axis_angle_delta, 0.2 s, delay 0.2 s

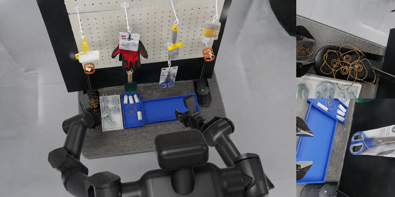R 471 -127 152, 73 19 -66, 25 -97 1, 51. L 533 317 23, 36 9 -93, 25 -97 1, 35. Camera -262 144 1761, 45 -6 -89, -14 -99 0

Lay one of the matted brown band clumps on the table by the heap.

right position: 0.0 0.0 0.0; rotation: 0.48 0.68 0.56 0.1; gripper: 5.0
left position: 0.0 -0.1 -0.3; rotation: 0.94 0.35 0.06 0.5; gripper: 5.0
